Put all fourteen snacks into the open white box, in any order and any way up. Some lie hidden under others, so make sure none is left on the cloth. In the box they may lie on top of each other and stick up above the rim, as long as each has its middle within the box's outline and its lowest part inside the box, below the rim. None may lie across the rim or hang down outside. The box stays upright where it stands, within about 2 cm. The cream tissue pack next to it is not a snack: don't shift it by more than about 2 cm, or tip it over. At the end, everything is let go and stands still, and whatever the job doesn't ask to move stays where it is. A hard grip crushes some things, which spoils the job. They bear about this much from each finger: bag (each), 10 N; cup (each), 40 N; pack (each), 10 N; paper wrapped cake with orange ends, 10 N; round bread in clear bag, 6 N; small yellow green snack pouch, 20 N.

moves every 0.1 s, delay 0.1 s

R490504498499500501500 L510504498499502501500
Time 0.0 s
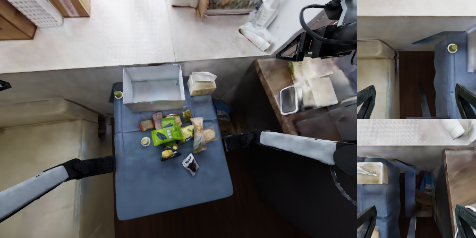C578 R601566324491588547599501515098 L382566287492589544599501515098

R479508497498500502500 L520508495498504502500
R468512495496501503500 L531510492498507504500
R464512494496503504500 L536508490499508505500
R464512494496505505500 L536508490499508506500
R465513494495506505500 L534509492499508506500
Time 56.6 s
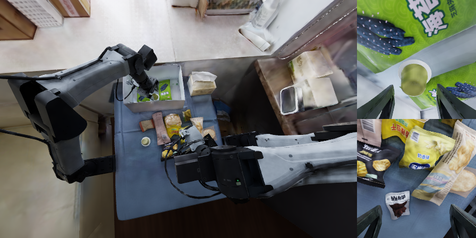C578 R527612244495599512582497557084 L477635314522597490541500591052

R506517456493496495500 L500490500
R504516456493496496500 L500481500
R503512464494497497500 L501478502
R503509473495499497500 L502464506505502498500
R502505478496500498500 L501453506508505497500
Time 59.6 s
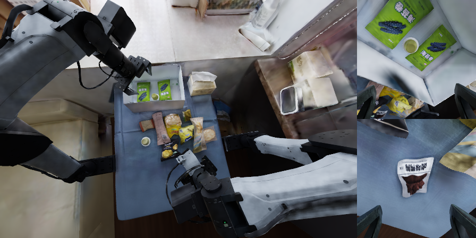C578 R528620222502600501577498563084 L471602313527596506557480580097

R499514500500501501500 L490499497
R499527500499502501500 L479496494500502500500
R503537503 L468492490500504501500
R511541506501503495500 L463487489502506500500
R510539506501503495500 L462487487502507500500
R510533507501503496500 L462489486501508500500
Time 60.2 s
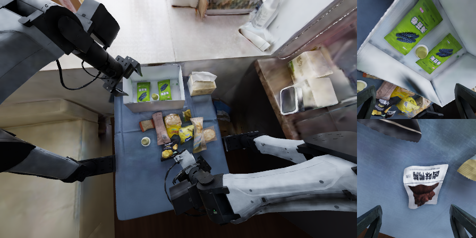C578 R525629220497600498578503562084 L459600310525597505558481579097

R510529507501502496500 L463491486501510500500
R511526507501502496500 L464492486501511499500
R510520506501502496500 L476494489501509499500
R511518507501502496500 L477494489500509499500
R510517506501501497500 L474494488500509499500
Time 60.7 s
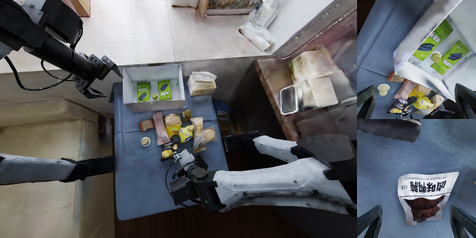C578 R525638220498600498579502562084 L443595305524597505565480574097

R510517506501501497500 L470494488500508499500
R511514507501501496500 L473493490501507499500
R510511507501501496500 L477494491501507498500
R510509506501501497500 L488498494500506498500
R510508506501501497500 L496500496500504498500
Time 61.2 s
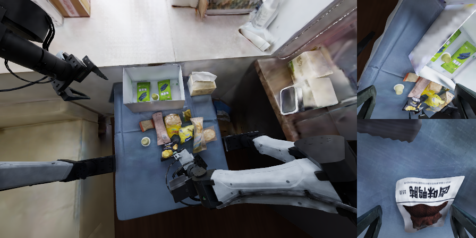C578 R525640220498600498579502562084 L430592301523597504569480569097

R510508507501501497500 L503502497499503498500
R510507507501501497500 L504502498
R507505505 L503502498
R503502503 L503502498
R501501502500501500495 L503502498
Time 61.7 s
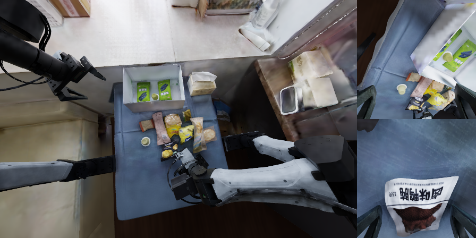C578 R527642221501600499579500562084 L429592301524597503571480567097

R500500502500501500495 L502501499
R500500501500501500495
R499499500500500500495
R500499500500500500495
R500499500500500500495
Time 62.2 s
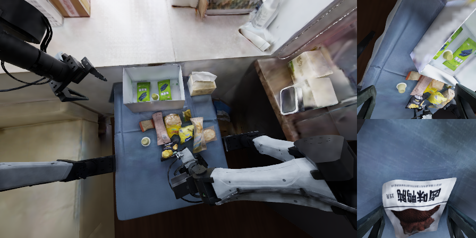C578 R528642221501600499579500561075 L430592301525597503571480567097

R500499500500500500495
R500499500500500500495
R500499500500500500495
R499499500500500500495
R499499500500500500495
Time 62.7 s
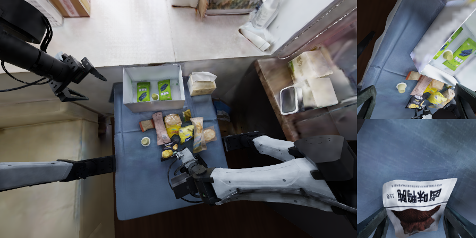C578 R528642221501600499579500561066 L430592300525597503571480567097

R499499500500500501495
R498499499500500501495
R499499500500500500495
R500500500500500500495
R499492500500500501509
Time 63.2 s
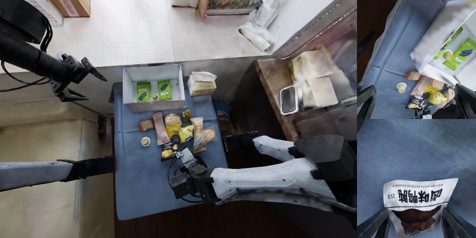C578 R528642221501600499579500561063 L430592300525597502571480567097

R499485500
R498470500
R494456499499500503500
R487460496498500506500
R486458496498500507500
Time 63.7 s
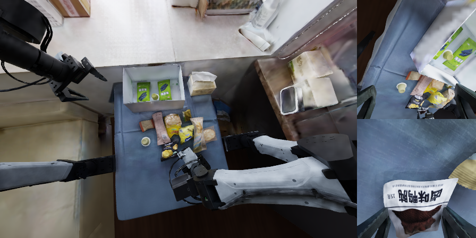C578 R530636223505600501579495561063 L430592300525597502571480567097

R492460498499500504500
R492458499499500504500
R489460498499500506500
R490465498499500506500
R493471499499500505500
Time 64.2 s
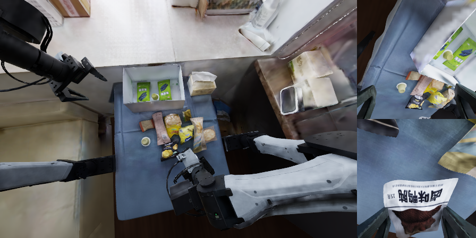C578 R529624222505600501579495561063 L430592300525597502571480567097

R493475499499500505500
R493477499499500505500
R493478499499500505500
R494478500499500505500
R494478500499500505500
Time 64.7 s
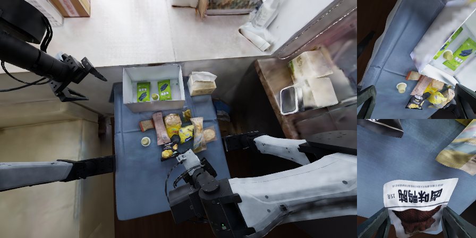C578 R528618222505600501579495561063 L430592300525597502571480567097

R494478500499500505500
R494481499499499505500
R495484499500499505500
R495486500500499505500
R495487500500499505500
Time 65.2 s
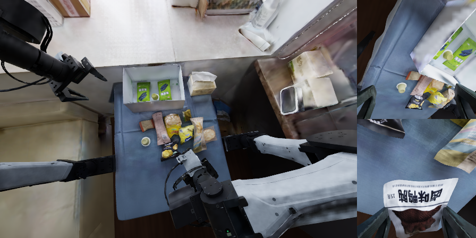C578 R528616222505600501579496561063 L430592300525597502571480567097

R495487500500499505500
R495487500500499505500
R496489500500499504500
R498494500
hold
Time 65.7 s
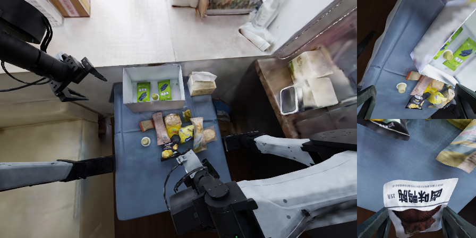C578 R527613222501600500579499561063 L430592300525597502571480567097

hold
hold
hold
R498493506500498500500
R496485512501497500500
R491482524501494502500
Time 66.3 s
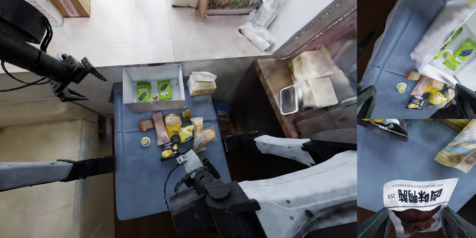C578 R527611223502600501579498561063 L430592300525597502571480567097

R487484534501493503500
R488487538502491502500
R488490539503489502500
R487492539503487503500
R488493542503486502500
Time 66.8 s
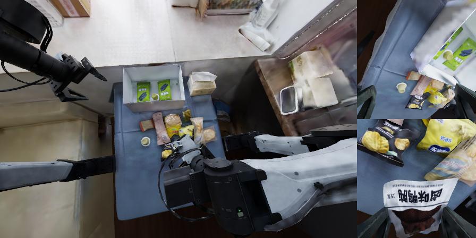C578 R523605237499600503575499566063 L430592300525597502571480567097

R492495528502489502500
R491496528503488502500
R490498532503487501500
R487497540504486502500
R490500530503489501500
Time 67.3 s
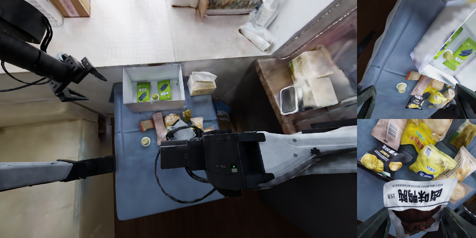C578 R519603251495600506567499574063 L430592300525597502571480567097

R491502529503488500500
R488503532503487500500
R484504540504486500500
R487507529503489499500
R488509529503487498500
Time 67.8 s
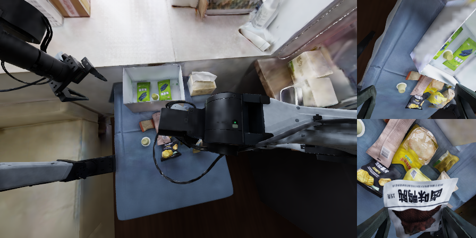C578 R516600265491599510557497582063 L430592300525597502571480567097

R486508533503486499500
R483507541504486500500
R488509529503489499500
R488509528503488498500 L503502497501503501495
R486508533504486498500 L506504493501506501495
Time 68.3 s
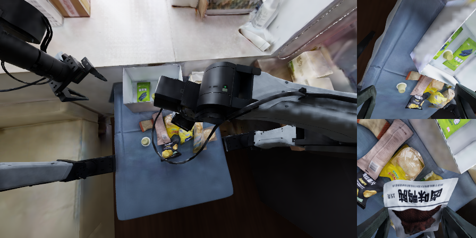C578 R512599278488598513546494588063 L430593300525597502571480567096

R484508542505485499500 L507504489502507502495
R489510530503489498500 L507501493503507501495
R489510529503488497500 L509501492505510501495
R486509533503487498500 L511504490506514502495
R484509541504486498500 L514506485506517503495
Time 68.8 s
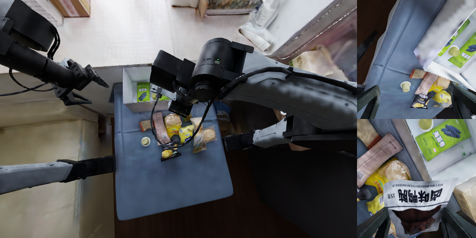C578 R508598291485597517534489593063 L432595296524597500575481563087

R489511530502489498500 L510503490505513502495
R488513529503488498500 L509503491505514502495
R486513533503487498500 L510505491505515502495
R483514541504487498500 L513506487505518503495
R489515531502490498500 L509503492504514502495
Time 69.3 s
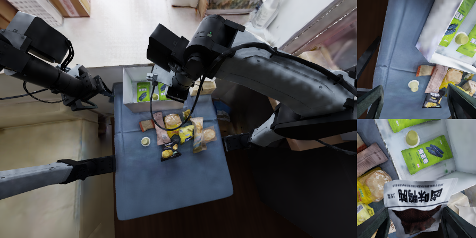C578 R504598305482596521522483596063 L436598290521598500586482548078

R489519529502490497500 L508503493505514502495
R486521532502489498500 L509504492505516502495
R484524539503488498500 L512505488505519502495
R487534539503488497500 L512505489506520502500
R487540535502487498500 L511505489506520503500
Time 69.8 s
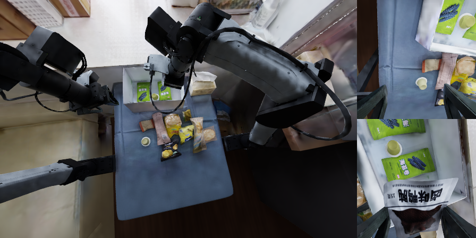C578 R500601320480595525511477597063 L440600285518598499593483531069

R488543531502487497500 L510505489505520503500
R492550523501488497500 L511506489505521503500
R494557516500489496500 L512507488505522503500
R500557506498491495500 L511505490505520502500
R503560500497493494500 L511506489505521503500
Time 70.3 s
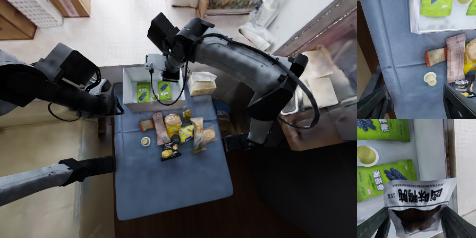C578 R495611333474591531500467595063 L444603280514599499599486507069

R504562497496494494500 L513507487505524503500
R505557496495496494500 L515508484505527503500
R506552495494498495500 L515508484505528503500
R506542495494499496500 L515508484505528503500
R506534495495499496500 L515508484505529503500
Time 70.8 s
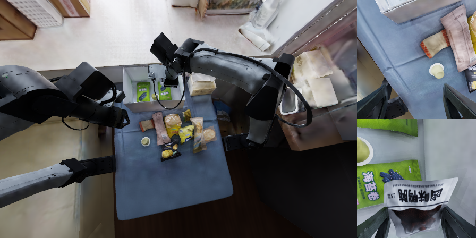C578 R494623333474591531494466594063 L449607273510599498597490477069

R505529496495499496500 L515509484504529504500
R505528496495499496500 L515509483504529503500
R505528496495499496519 L516510483503528503500
R505528496495499497519 L516511482503528503500
R505524496495500497510 L518512481503528503500
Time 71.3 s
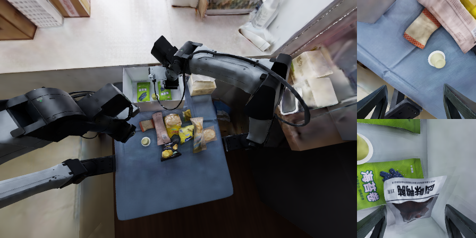C578 R495626333475592531494467594077 L455611264505600498583495444069

R503516496496500498500 L518514480502529504500
R500496497 L519516479501527505500
R499481498 L519518478500526505500
R499465499499502504500 L516516482500521504500
R494448503500505510500 L513513486500516503500
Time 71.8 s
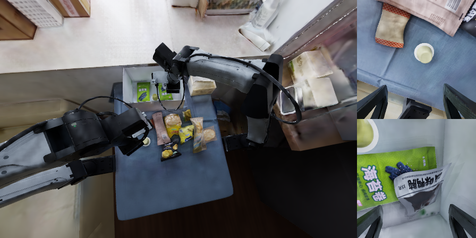C578 R498631331481595525492473596082 L463615255500600499560499420069

R494446503500506511500 L510510491500512502500
R496439502500508514500 L506508495500508502500
R497435501500509516500 L504507498500505501500
R498435499500509516500 L503506500500503501500
R499441499500508515500 L503506500500503501500
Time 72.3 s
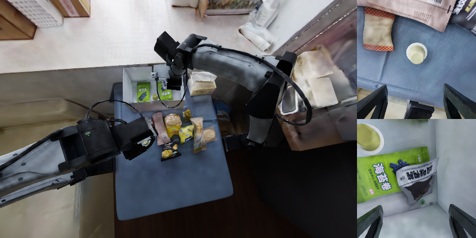C578 R499622330477595521499478598082 L465617252499600499551500414069

R499450498500507513515 L503505500500503501500
R501457497501506511515 L503505500500503501500
R502461496501505509507 L503504500
R504465495501504507500 L502502500
R505469495500504506500
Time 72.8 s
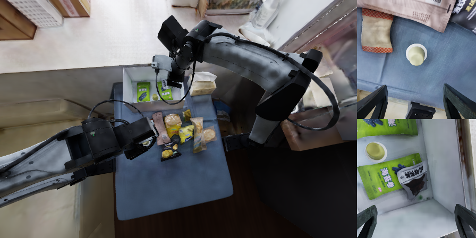C578 R500612330470593522507480598097 L465618252498600499549500413069

R506472495500504506500
R506472496500504506500
R505472496501503506500
R504474497501503506500
R503476497501502505500
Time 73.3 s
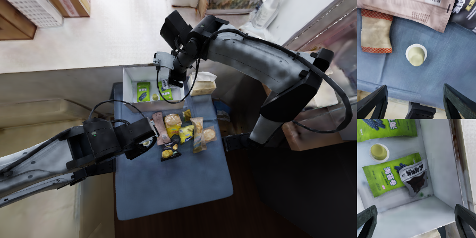C578 R501609329468592521510481598097 L466618252498600499549500413069

R502478497501502504500
R502479498502502504500
R501478498502502504500
R501478498502502504500
R500480499502502504500
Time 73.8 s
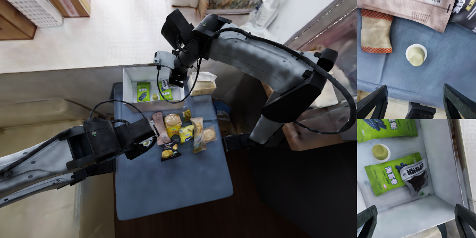C578 R502607329467592521511482598097 L466618252498600499549500413069

R500486499502501503500
R500494500
hold
R499502500
R499502500
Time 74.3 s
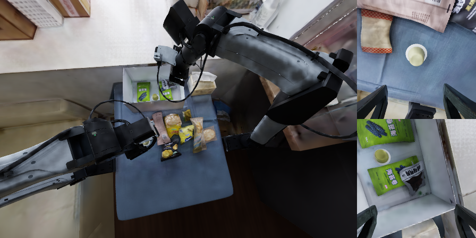C578 R502603328465591523513480597097 L466618252498600499549500413069

R499502500
R499502500
R499502500
R500502500
R500502500
R500502500
R500502500
R505500497498504500500 L501513500
R510499494497508500500 L502527500
R516494491496514501500 L497541497
R520487489496519502500 L492547495498501503500
R516485492498516502500 L491533495498501503500
R517486493497519501500 L491527495498500503500
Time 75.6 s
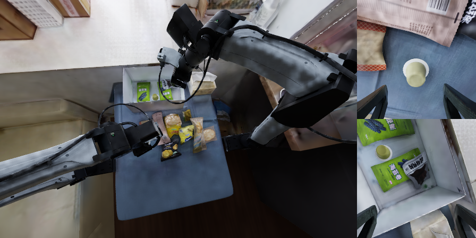C578 R506603326467592522525486596097 L468630253501600500548500412069

R519491491496522500500 L494526496
R521492489495525500500 L493527496498500503500
R521490488496527501500 L491523495498500504500
R519488488497528502500 L492514495498500502500
R520489488497528502500 L493508496
